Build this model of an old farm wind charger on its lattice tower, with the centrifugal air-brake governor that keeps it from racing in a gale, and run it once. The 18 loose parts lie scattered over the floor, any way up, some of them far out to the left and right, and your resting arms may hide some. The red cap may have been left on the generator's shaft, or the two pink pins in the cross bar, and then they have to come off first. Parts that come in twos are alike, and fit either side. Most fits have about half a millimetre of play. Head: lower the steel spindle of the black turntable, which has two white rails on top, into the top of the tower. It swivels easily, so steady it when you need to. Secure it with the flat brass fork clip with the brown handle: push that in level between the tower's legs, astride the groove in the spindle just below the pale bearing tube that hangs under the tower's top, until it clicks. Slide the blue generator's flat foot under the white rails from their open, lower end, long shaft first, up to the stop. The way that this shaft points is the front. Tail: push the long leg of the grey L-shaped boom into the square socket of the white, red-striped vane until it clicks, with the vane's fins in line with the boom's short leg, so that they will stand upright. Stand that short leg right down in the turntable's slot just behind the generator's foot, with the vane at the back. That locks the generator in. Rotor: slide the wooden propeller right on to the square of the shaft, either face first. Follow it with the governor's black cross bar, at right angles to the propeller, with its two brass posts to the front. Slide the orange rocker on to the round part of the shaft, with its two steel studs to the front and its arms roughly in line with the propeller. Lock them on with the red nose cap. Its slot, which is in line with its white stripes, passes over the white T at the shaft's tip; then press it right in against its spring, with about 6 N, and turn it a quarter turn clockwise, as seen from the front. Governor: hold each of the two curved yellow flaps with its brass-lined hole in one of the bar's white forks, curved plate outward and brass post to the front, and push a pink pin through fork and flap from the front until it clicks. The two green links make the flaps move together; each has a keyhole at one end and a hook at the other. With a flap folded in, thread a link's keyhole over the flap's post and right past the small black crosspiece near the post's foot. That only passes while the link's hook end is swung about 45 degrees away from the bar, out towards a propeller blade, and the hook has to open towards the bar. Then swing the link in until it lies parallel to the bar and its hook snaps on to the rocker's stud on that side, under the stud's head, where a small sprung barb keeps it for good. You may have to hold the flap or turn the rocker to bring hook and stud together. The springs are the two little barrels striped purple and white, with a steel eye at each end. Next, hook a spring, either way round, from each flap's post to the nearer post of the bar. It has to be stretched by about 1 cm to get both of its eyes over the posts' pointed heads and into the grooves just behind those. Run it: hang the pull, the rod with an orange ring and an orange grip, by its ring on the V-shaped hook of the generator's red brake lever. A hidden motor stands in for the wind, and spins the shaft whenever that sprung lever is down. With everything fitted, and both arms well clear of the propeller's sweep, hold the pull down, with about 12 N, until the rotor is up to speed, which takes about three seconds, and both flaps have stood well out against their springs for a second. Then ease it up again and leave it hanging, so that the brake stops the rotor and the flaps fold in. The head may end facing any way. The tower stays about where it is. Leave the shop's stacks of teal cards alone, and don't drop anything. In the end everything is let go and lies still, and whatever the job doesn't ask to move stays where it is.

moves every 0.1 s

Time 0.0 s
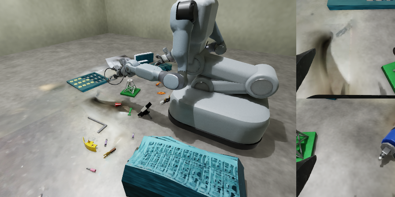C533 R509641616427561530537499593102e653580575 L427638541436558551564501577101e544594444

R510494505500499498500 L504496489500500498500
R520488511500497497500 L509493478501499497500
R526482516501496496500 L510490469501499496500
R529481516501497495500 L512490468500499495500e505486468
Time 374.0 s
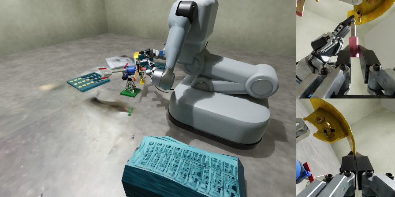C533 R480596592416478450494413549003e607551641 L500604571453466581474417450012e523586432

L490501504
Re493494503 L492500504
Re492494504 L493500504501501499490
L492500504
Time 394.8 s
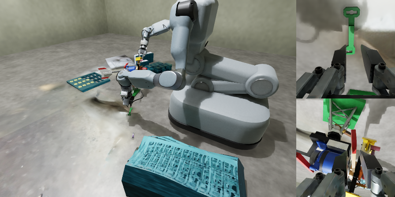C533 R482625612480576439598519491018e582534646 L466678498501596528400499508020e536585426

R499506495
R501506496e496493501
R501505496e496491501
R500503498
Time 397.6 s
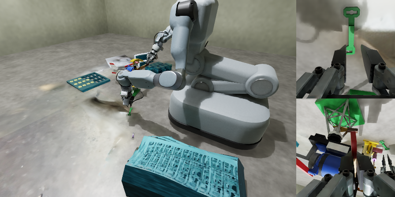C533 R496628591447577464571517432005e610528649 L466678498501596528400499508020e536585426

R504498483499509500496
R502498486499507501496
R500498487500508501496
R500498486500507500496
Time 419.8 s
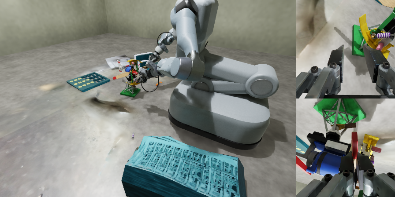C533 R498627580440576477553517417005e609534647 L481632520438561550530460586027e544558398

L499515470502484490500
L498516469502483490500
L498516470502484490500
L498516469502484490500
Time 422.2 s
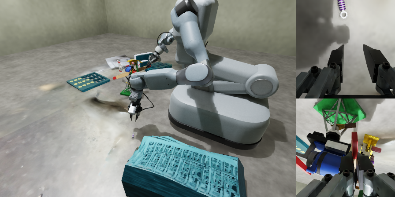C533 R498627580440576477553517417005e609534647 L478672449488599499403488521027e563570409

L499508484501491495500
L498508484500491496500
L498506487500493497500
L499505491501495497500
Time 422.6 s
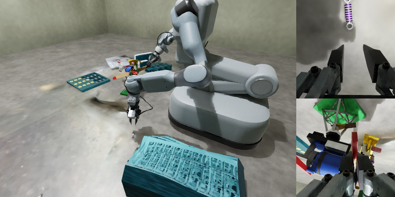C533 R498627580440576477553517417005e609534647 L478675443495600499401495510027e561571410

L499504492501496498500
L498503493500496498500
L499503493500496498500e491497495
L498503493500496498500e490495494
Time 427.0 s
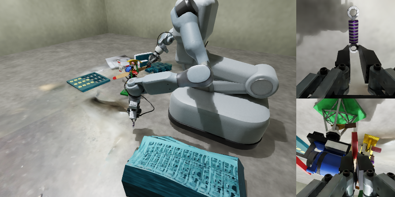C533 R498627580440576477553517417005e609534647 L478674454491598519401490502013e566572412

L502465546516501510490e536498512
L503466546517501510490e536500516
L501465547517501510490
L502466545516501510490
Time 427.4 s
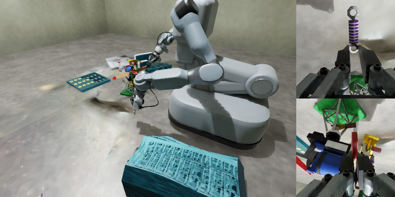C533 R498627580440576477553517417005e609534647 L479660474478588543403476500013e579571418

L502465546516502510490
L503466546516502509490
L502466546517501510490e522500517
L504467546517501510490e520499516
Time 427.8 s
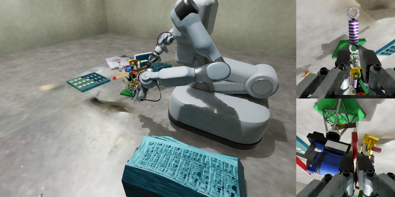C533 R498627580440576477553517417005e609534647 L480646494468571563407463494013e588571424

L505468546517501509490
L504467547516502509490
L504467548516502509490
L504466548517502509490e501498498
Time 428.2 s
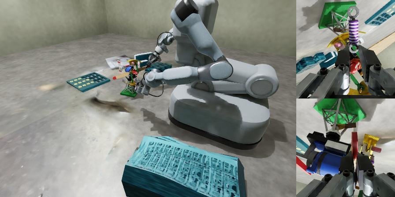C533 R498627580440576477553517417005e609534647 L481632513461548578413453486013e594572429

L503466548518502509490e495498492
L507470547516503508490
L506470548516502508490
L503466549517501509490e489510502
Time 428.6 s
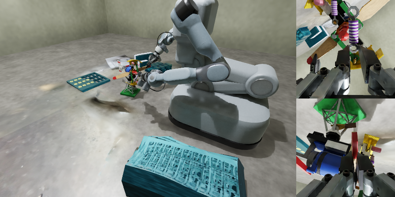C533 R498627580440576477553517417005e609534647 L482620530459526587418447477013e593573431

L503468548517501509490e481511498
L506471549516503509490
L501484535510502505490
L496496518504501501490e479507492
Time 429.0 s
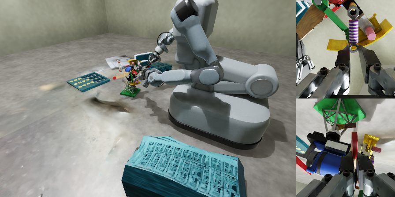C533 R498627580440576477553517417005e609534647 L483609548459502591424444467013e586579433

L495500508e475501479
L498502508
L498501508
L496501507e482501488
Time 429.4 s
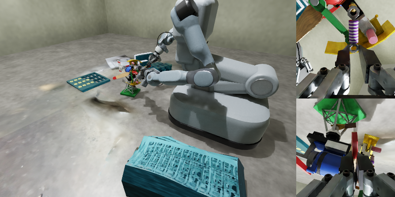C533 R498627580440576477553517417005e609534647 L481609551459501591424444467013e580580429

L497500507e479500485
L500501506
L500500503
hold
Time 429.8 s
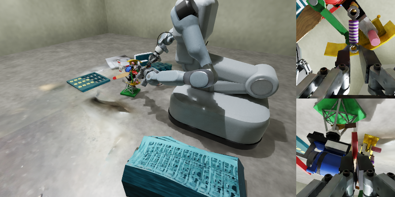C533 R498627580440576477553517417005e609534647 L481609553459502591424444467013e575580426

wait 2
L498501500501500502490
L497501501501500504490
L498502501
Le493500495
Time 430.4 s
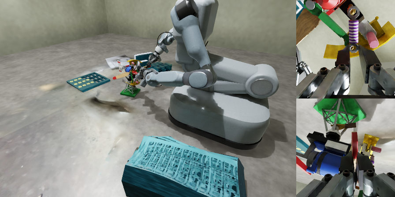C533 R498627580440576477553517417005e609534647 L480610553459499591426442466013e574581427

L499500503e490499493
L499502504
L498501505
L497501504
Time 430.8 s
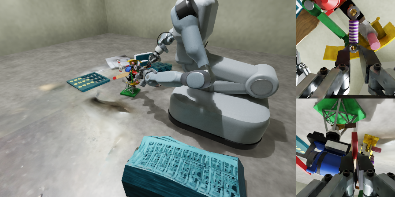C533 R498627580440576477553517417005e609534647 L479610554459499591426442467013e571581426

L497501505e491502498
L496501505e490502498
L498501502
hold
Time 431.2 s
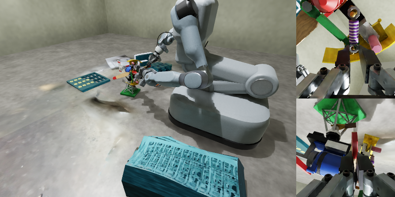C533 R498627580440576477553517417005e609534647 L478610556459499591426442467013e569582425

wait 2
L500500501501501500490
L500500501502502500490
L501500501503503500490
L501500501503503501490
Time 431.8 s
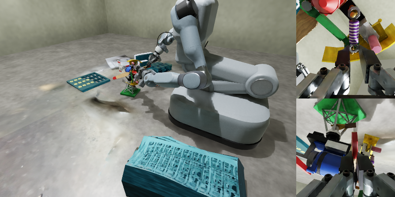C533 R498627580440576477553517417005e609534647 L478610556462497592425443467013e567582425

hold
Le495499497
L502498501e496498496
L502497501
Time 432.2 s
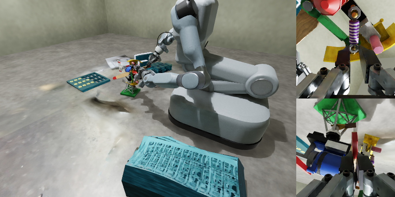C533 R498627580440576477553517417005e609534647 L478610556463496593425442467013e565582425

L502495501
L503494501
L503494501
L503495501
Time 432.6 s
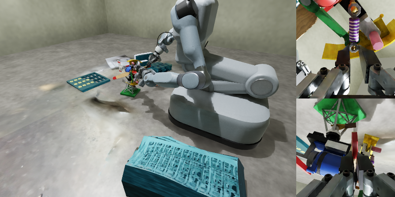C533 R498627580440576477553517417005e609534647 L479609556462496593425443467013e566582424

L503496501
L503495500
L503496500
L502498500
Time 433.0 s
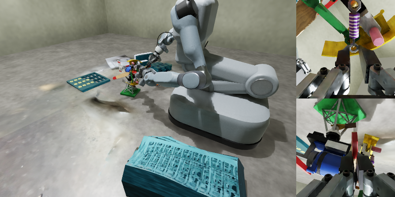C533 R498627580440576477553517417005e609534647 L480608557463496593425443467013e566582424

hold
hold
L501499500499499499490
L501499501498499499490
L501497502
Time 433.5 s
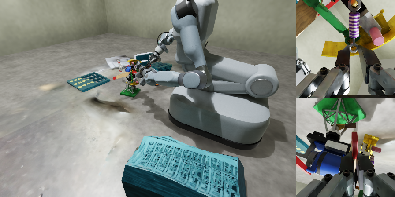C533 R498627580440576477553517417005e609534647 L480608557462497592425443467013e567581424

hold
L500500502497498499490
L499500503495496498490
L499498503495496498490
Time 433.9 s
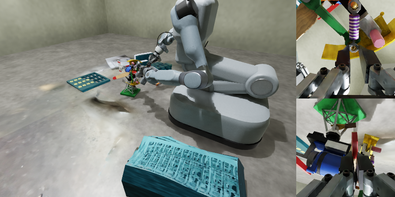C533 R498627580440576477553517417005e609534647 L479608557459502591425442468013e569581424

L499498503495496498490
L499498503495496497490e513500507
L499499503495496497490e513501508
L499498502497497499490
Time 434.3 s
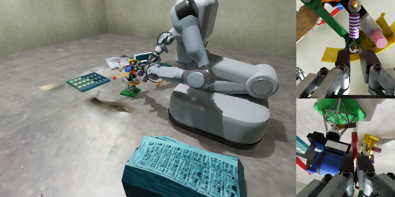C533 R498627580440576477553517417005e609534647 L479608559455509589425442468013e572581426

L500498501
hold
hold
hold
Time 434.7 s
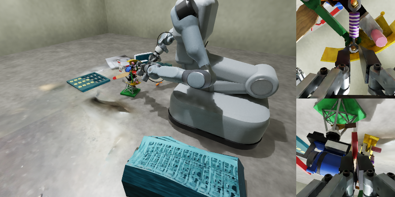C533 R498627580440576477553517417005e609534647 L479608559454510588425442468013e573581427

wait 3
L499501499
L498502499
L498502499
L499502499
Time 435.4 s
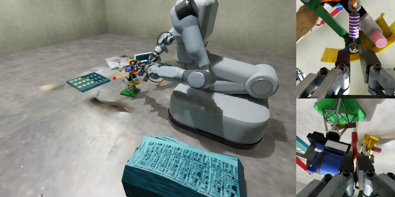C533 R498627580440576477553517417005e609534647 L479608559454510588425442467013e573581427

hold
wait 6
L499500500500500500514
L499500500500500500509
L500500500500500500507
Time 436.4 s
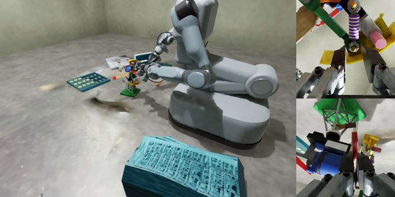C533 R498627580440576477553517417005e609534647 L478608559454510588425442467021e573582427

hold
hold
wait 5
R500500500500500500514
R500500500500500500512
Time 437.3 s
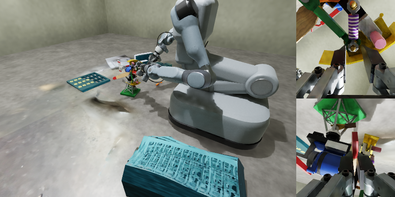C533 R498627580440576477553517417010e609534647 L478608559454510588425442467021e573581427

R500500500500500500509
hold
hold
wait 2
R508492503 L506498489
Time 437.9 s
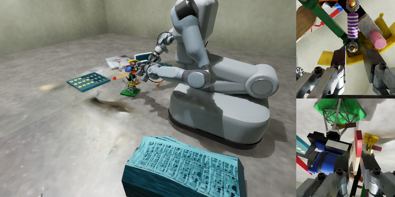C533 R498626581439576477553517417015e610534647 L479608558454510588425442467021e573580426

R515482506 L512497477
R518476510502499499500 L512496468499500503500
R517474512503497498500 L510495466498500506500
R516474514503497497500 L509495464497501507500
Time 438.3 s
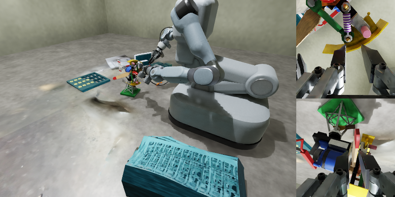C533 R505618585442579478555517418015e618527648 L483607545453509588428437469021e578572418

R510482511502499498500 L506496476498501504500
R510491513503497497517 L503496476497500507500e510484490
R515498518505495494517 L503494470497500511500e509480487
R515499525506495493512 L502496463496500511500
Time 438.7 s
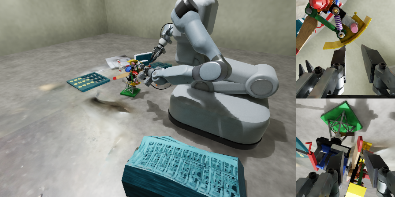C533 R511615591449584479561518423030e623522647 L485605534453507588437428472021e581564411

R510499518504497496500 L502499475496501507500
R509509518504498496500 L502499475496500507500
R513521518505496494500 L503495469497500510500e493473478
R514525522505496493500 L503497463496500511500e488468473
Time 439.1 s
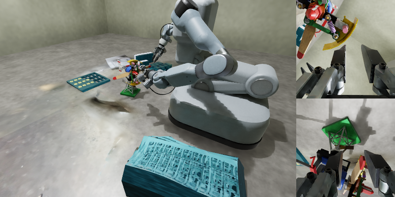C533 R515618597455587482566519427032e624520647 L485603524452505588446420475021e581556405

R510517514503497496500e495495502 L504501476496501506500
R509518513503497496500e494495502 L503500475496501506500
R511524516504496495500 L503495469496501510500e490473482
R513528519505496494500 L502498462495500511500e485468479
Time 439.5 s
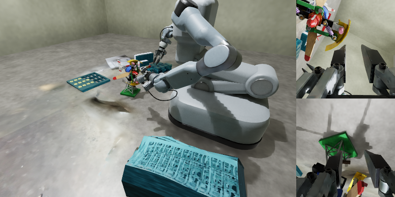C533 R519626603462591484571518432032e622519648 L486602512452503588457412480021e578546398

R509519513503498496500 L503501476496501507500
R509520511502498496500 L502502477496501507500
R512527514504497495500 L502499472496501511500e487480488
R515532517504496494500 L502501468495500511500e483476486
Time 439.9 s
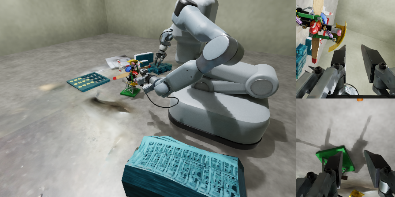C533 R522635609468594488575517436032e619520648 L487600501453501588470406485021e574538393

R514533514503496494500e482501504 L504506475495501511500
R512535515504497494500e478501504 L503507481495500511500
R510533515504497495500 L500507483495500511500e493497497
R509534513503498496500 L499508491496500512500e491503498
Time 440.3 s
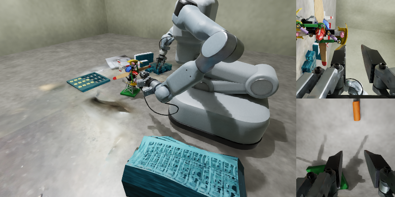C533 R526648614475596491579515441032e612522650 L488602493454500589486401492021e572535392

R510537511503499497500 L501513498495501512500
R510537509502498497500 L500513501496500511500
R510537509502498496500e472506501 L498513503496500512500
R509537511503498496500e469505500 L499514506496500512500
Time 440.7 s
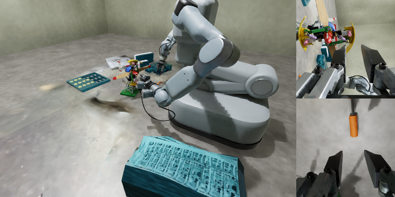C533 R529662618479598493581513443032e604526650 L489607493455498589504400500021e570540393

R508535512503498496500 L498514507496500512500
R506521508502499498500 L499508504498500506500
R506519506501499498500 L498510506497500508500
R506521505501499498500e481504498 L499514509496501513500
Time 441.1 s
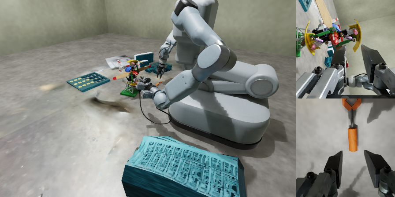C533 R531673621482598495583512446032e596529649 L488613496457497590521402506021e570546396

R506519505e480503498 L499513507497500511500
R504509504 L498513506497500509500
R501502504 L499512507497500509500
L498510506498500508500
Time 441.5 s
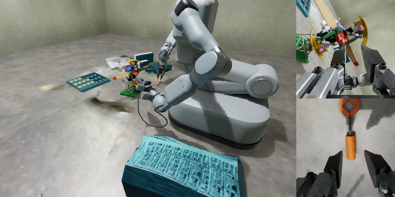C533 R532677622484599496583512446032e592529649 L488618498458495590534406511021e570553399

L499508505498500507500
Re491496500 L499506504498500505500
Re490495500 L500505504499500504500
L500505504499500505500
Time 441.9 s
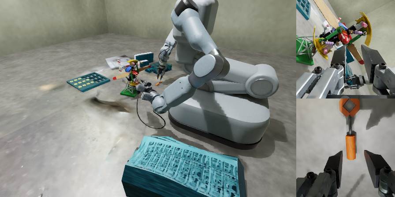C533 R532677622484599496584512446032e590528649 L488621499458494591542410514021e570556401

L500506504499501506500
L499506504499501505500
L499503502
hold
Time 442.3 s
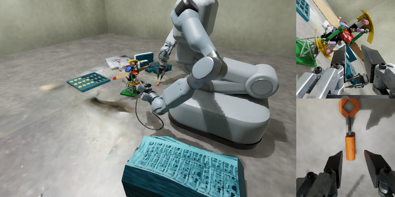C533 R533677622484599496583512446032e590528649 L488622500459494591547413515021e569558402

hold
hold
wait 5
R497511500500500497500
R495519500499501494500
